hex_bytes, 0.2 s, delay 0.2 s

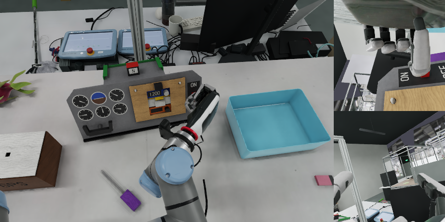R 729 343 559, -63 -40 66, 60 27 75, 102, tips 0 36 238, -2 162 228, -24 81 150, -42 83 144, -64 89 139. L 109 646 478, -21 34 92, 97 0 23, 0, tips 8 116 217, 3 129 219, 18 91 151, 38 92 152, 53 88 140. Camera 794, 0 85 53, 100 -1 0

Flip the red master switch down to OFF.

8008008008008008000008008008008008008008008008008008008008008008008038047F8800800800FFF800800800800800800800800800800800800800800800
